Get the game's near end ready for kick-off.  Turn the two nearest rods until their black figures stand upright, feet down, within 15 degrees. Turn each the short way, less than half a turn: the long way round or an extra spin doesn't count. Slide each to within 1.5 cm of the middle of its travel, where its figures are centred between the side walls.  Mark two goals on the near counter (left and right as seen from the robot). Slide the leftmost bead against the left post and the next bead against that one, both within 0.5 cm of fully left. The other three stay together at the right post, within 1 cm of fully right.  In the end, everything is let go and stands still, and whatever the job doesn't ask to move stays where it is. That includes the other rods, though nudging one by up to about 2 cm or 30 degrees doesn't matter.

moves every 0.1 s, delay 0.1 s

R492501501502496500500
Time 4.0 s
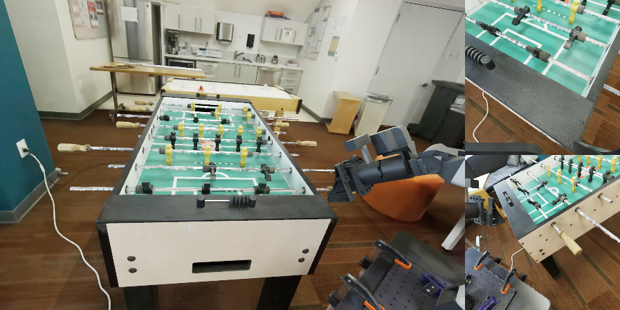C529 R585599378452567556576501565073

R483501502504492500500
R473504502506486498495
R467509501506482496495
R461514501506478495495
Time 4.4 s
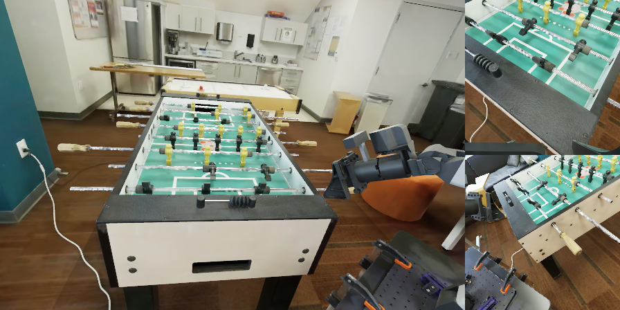C529 R580597380446562557572497570068

R459513502508477495500
R457511502509476495500
R456511501509475495500
R456511501509475495493
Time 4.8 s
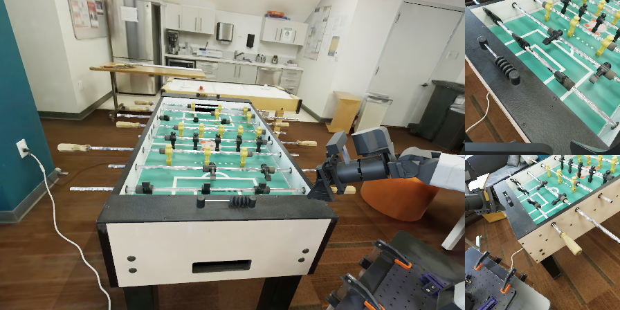C529 R567598381436558550554488583066

R456512501509474495493
R456512501510474496500
R456512501510474496500
R455514500510474496495
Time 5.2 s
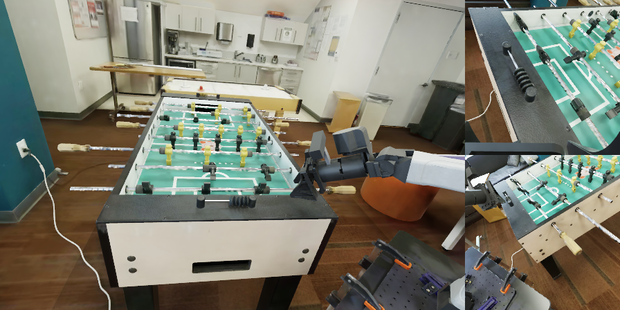C529 R553599382426554540533478592058

R454515500510474496495
R454518500509476496500
R455521500508478496500
R466520499506484497500
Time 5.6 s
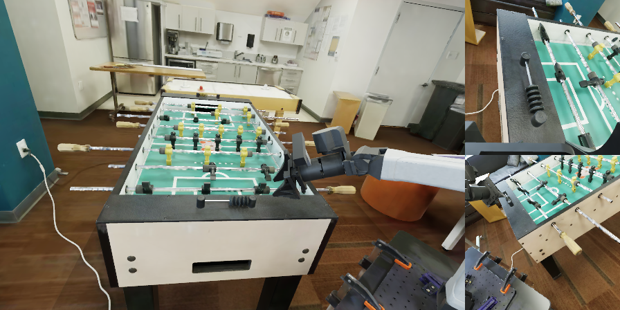C529 R539601384419552527510467594052

R470521499505487497500
R473520500504489497500
R473520501503491498500
R477521500502492498500
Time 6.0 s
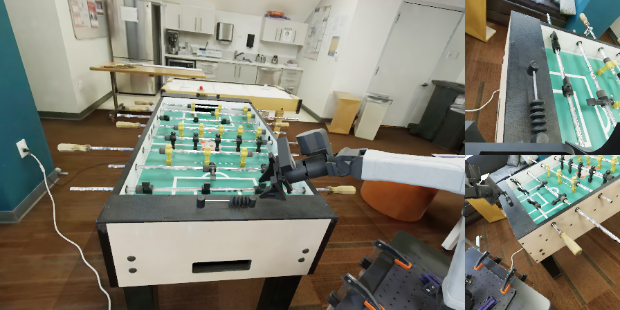C529 R530604384417552520499461592052

R485519499500494497500
R487518499500495497500
R488517499500495498500
R488519498500495497500
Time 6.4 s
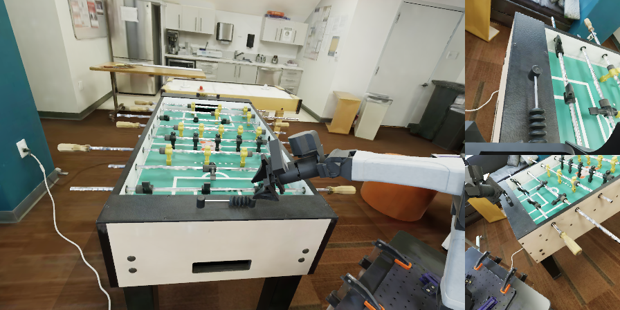C529 R525606385416551518495459591052

R488520498499495497500
R487520498499495497500
R488519498499496497500
R489519498499496497500
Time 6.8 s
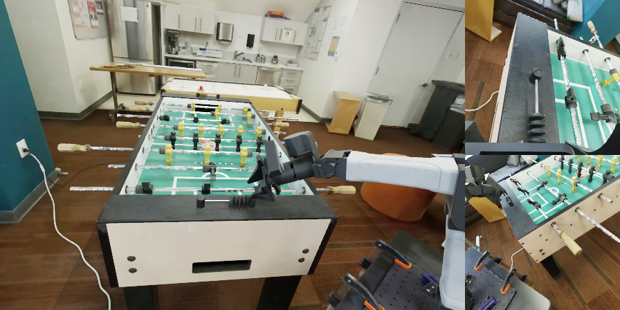C529 R523607385416551516492458590052

R492518497499497497500
R495518497499497497500
R496517498499498497500
R496517498498498497500
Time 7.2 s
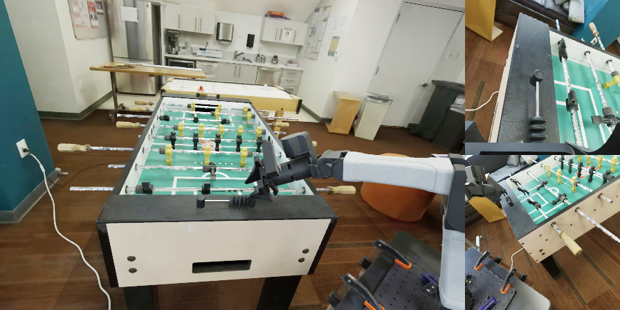C529 R521608385415551515491457590052

R496517498498498497500
R496517498498498498500
R498515498498498498500
R499510498
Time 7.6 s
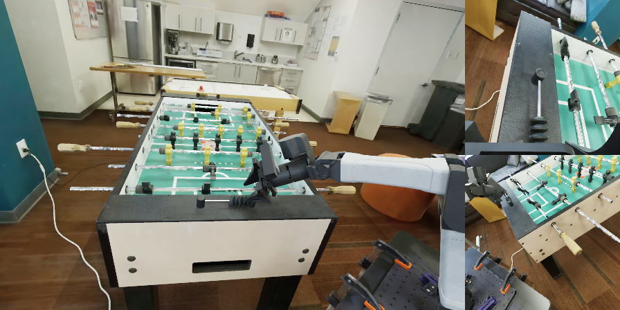C529 R520610385416552514489458590052

R500506498
R501504499
R501504499
R501504499
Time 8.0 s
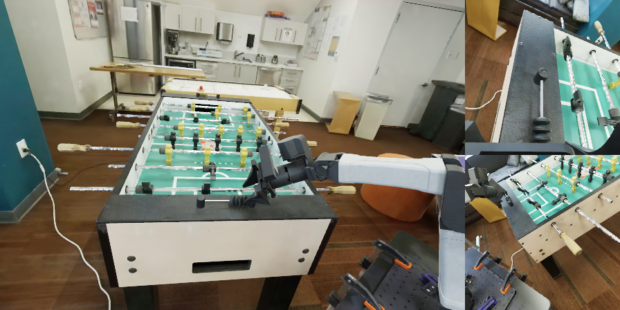C529 R520611384416552513488459590052

R501504499
R501504499
R501504499
R501504499
R501504499
R501504500
R502504500
R501502500
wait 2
